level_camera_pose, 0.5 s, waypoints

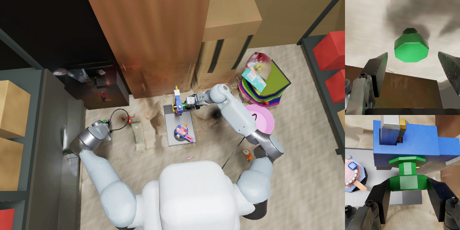R 68 1210 498, -53 84 14, -14 -25 96, 42. L -517 1445 457, -24 86 44, -88 0 -48, 61. Camera 1493, -1 94 34, 100 1 0
R517803374447584514486475596042 L371861364476586544412500452061

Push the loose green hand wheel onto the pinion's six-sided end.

R517803374447584514486475596028 L370865366476586544412500452062
